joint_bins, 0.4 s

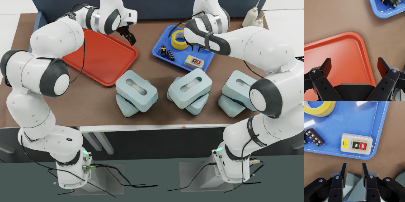R joints 9 -8 11 -126 -2 119 43, 473 -233 185, 3 -4 -100, -34 -94 3, 30. L joints -15 7 -17 -112 -3 131 25, 562 121 162, 12 -14 -98, -77 -63 0, 88. Camera -292 11 1175, 43 -1 -90, -2 -100 0

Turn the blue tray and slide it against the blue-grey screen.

131 136 138 119 124 146 156 87 123 150 120 140 128 140 149 254
